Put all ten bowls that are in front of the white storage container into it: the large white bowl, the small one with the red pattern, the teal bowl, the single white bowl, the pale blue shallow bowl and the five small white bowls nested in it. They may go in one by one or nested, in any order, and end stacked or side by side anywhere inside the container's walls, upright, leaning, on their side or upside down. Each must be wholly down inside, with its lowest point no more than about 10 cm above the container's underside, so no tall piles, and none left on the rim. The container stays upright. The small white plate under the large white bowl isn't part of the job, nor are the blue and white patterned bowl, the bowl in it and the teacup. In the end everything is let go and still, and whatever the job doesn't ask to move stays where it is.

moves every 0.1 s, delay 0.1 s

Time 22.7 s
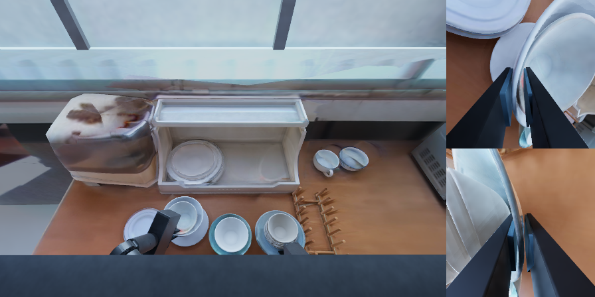C552 R554687292493577564509564424007e590619194 L463683308518589541538455581010e417634227 E500552

R496469535 L503466522
R496479547e499523544 L504474535e505500543
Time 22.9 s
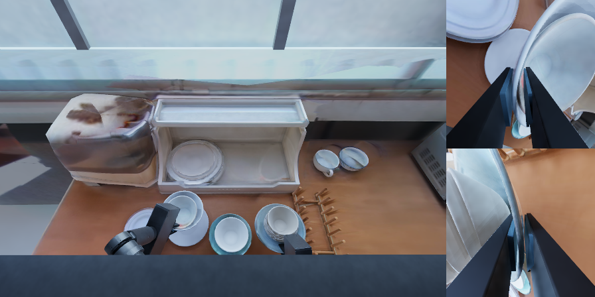C552 R553681299493577563510564423007e589622199 L463676312518589541538455581010e419634233 E500552

R496490554501501500494e503526556 L504482544e500498553
R497493559 L503488550
